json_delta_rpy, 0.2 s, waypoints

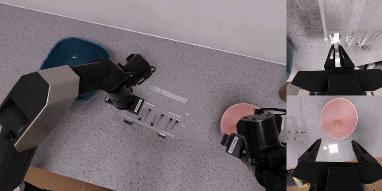R 305 -224 142, 44 -7 -90, -16 -99 0, 94. L 354 101 36, 2 -14 -99, -16 -98 13, 15. Camera 141 0 748, 35 9 -93, 25 -97 0

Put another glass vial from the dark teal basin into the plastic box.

{"right": {"position": {"x": -0.2, "y": 0.0, "z": 0.1}, "grip": 1.00}, "left": {"position": {"x": 2.9, "y": 0.9, "z": 36.7}, "rotation": {"roll": -0.3, "pitch": -1.3, "yaw": -2.3}, "grip": 0.25}}
